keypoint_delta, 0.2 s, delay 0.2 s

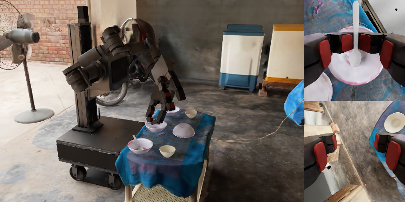R 141 539 1436, 34 70 -63, -36 72 60, 106. L 0 821 1743, -34 90 -29, -61 2 79, 2. Camera 878, 0 34 94, 100 0 0

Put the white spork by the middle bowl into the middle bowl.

R500499496498500500500500500 L505493504479502528522501474
